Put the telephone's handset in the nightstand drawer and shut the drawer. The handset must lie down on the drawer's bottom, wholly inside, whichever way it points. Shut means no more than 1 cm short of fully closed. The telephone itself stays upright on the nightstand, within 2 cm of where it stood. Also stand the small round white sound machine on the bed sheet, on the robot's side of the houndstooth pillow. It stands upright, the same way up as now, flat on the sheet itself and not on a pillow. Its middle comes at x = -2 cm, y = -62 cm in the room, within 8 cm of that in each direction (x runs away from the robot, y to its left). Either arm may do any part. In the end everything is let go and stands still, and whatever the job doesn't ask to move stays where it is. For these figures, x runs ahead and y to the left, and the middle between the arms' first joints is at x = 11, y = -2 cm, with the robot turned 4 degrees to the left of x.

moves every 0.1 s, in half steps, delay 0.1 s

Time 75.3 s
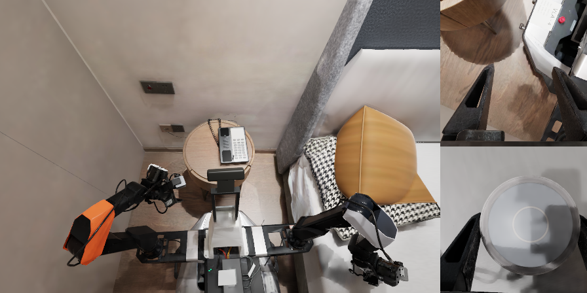C561 R658739238565572478468500405079 L456721312546586520539500408055

R498506502
R498506502
R498506502
R498506502
R498504500
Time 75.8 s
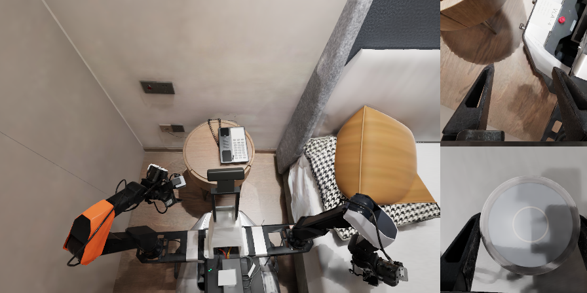C561 R658739238565572477467500405079 L456721312546586520539500408055

hold
hold
hold
R500506500
R500512500
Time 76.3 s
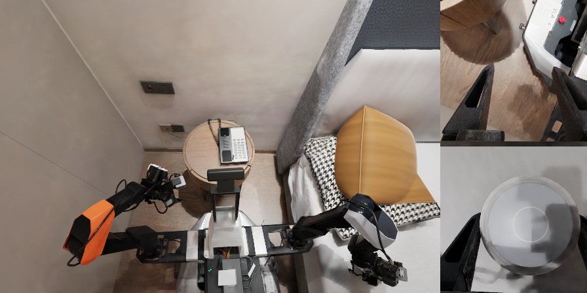C561 R658740238565573478467500406079 L456721312546586520539500408055

R500512500
R500512500
R500514500
R500510502
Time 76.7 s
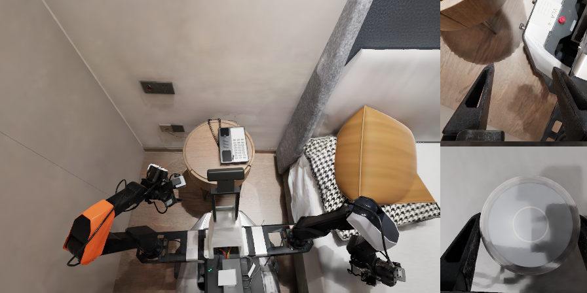C561 R658742237565573477467500406079 L456721312546586520539500408055

R500512502
R500514502
R500514502
R500500500500500500490
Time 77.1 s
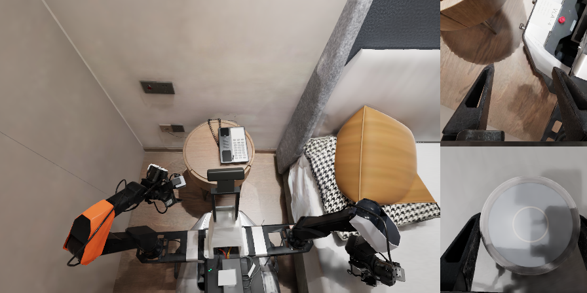C561 R659742237567571477467499406079 L456721312546586520539500408055

R500500500
hold
R498504502
R498502502500500500523
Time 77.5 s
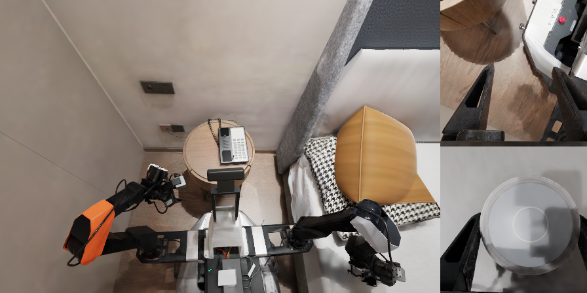C561 R659742237567571476467499406079 L456721312546586520539500408055

R498502502500500500523
R498502502500500500517
hold
hold
